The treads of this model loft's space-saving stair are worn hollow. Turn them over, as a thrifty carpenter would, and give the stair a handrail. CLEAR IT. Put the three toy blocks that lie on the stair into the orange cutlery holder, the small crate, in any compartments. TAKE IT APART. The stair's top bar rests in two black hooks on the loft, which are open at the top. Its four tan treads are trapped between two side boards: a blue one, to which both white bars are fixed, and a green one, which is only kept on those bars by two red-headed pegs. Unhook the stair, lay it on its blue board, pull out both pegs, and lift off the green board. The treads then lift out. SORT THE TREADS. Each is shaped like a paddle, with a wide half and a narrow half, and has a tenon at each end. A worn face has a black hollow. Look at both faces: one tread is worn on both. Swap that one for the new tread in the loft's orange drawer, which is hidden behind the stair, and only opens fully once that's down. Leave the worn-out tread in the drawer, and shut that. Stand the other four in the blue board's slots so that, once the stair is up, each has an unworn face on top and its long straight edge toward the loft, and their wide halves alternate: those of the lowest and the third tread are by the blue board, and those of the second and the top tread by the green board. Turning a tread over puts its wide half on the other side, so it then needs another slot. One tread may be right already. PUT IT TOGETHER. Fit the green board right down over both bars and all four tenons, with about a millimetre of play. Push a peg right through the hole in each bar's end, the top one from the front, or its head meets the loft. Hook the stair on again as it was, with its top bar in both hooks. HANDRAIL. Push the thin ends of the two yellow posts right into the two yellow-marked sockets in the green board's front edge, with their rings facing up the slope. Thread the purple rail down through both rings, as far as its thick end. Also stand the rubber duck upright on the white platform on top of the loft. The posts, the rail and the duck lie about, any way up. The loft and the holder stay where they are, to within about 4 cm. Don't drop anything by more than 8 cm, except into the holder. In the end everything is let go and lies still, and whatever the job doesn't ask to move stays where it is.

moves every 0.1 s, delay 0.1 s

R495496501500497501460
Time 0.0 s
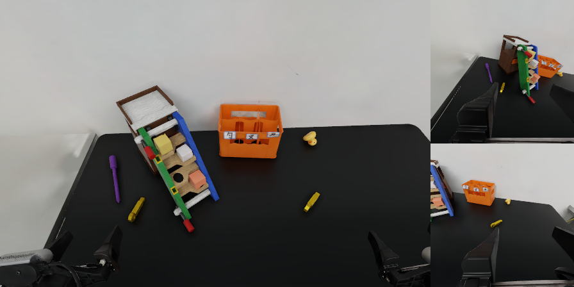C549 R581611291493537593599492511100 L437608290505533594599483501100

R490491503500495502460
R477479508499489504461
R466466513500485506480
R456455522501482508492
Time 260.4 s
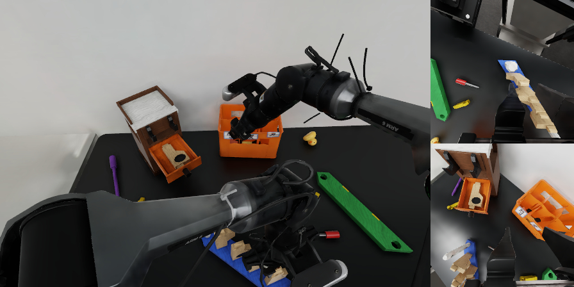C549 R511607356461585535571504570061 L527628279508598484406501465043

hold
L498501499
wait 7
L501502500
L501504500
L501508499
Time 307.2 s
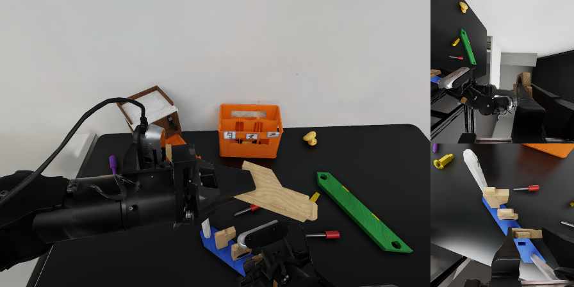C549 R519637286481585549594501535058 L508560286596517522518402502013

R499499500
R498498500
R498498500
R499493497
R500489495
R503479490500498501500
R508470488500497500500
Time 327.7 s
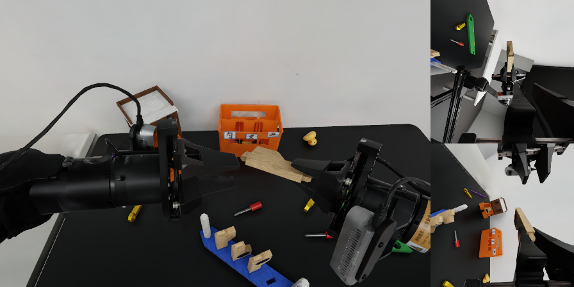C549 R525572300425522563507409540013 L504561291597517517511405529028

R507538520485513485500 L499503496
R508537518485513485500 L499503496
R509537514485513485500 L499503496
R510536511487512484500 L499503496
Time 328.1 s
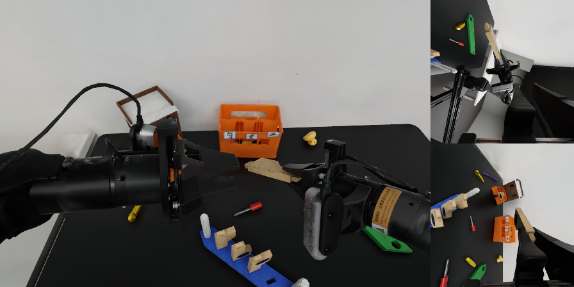C549 R527586307440547565497417556013 L504561290597517517511405529028

R511535506487511483500 L499502497
R512536502486509483500 L499501498
R512535496485508483500
R511535491484506482500
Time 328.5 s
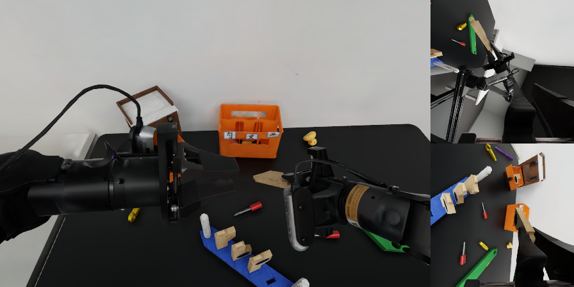C549 R530598309459566563489428568013 L504561290597518516513405529028

R511534486483505482500
R511533483483504482500
R511531479483503483500
R511529477483502483500
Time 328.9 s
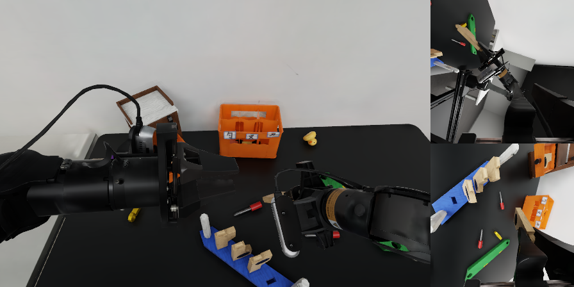C549 R533609305477583551480445581013 L504561290597518516513405528028

R512527474482501483500
R512525472482500483500
R511522469481499483500
R511519467481499483500
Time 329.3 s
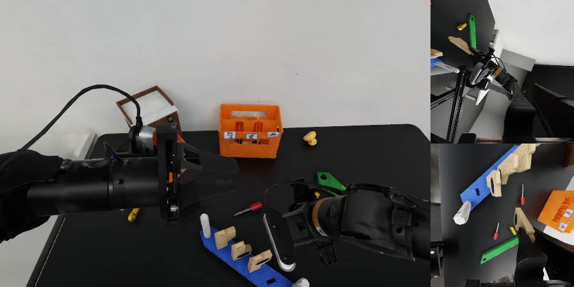C549 R537618297494594534472466590013 L504561289597518516513405528028

R510516465481498484500
R509514464481498484500
R498511466484498487500
R489508469488499490500
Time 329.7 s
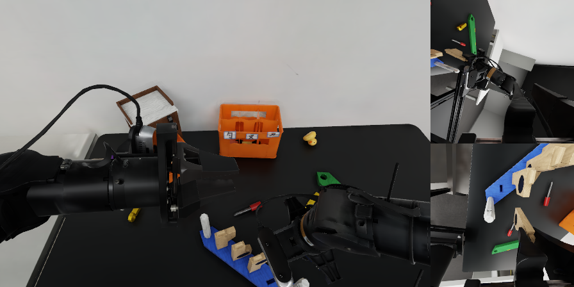C549 R538624287509598515466489593013 L504561289597518516513405528028

R480506475492499494500
R479504482496500497500
R481503486
R486502489
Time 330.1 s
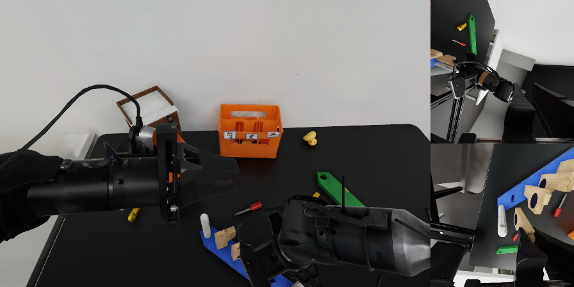C549 R531626281515599508463498593013 L504561289597518516513405528028

R490504491
R494505493
R496506494
R496506495
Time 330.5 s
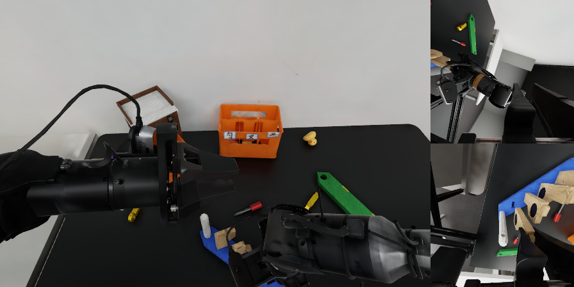C549 R528628279516599507463499593013 L504561289597518516513405528028

R495505496
R496505497
R497506497
R499504498
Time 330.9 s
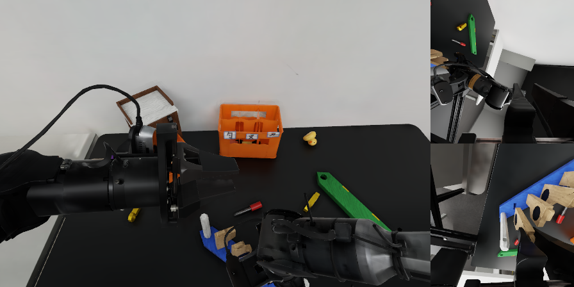C549 R527630278517598507464500593013 L504561289597518516513405528028

R500503498
R501502497
R502501497
R503501497
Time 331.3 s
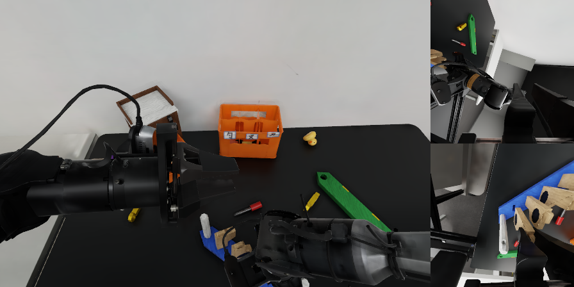C549 R526630278516598507464500593013 L504561289597518516513405528028

R503501497
R503501497
R502501497
R503501497
R502501497
R502501497
R503501498
R503501498
R503502498
R503502498
R503504497499501499500
R504505497
R504505497
R504505497
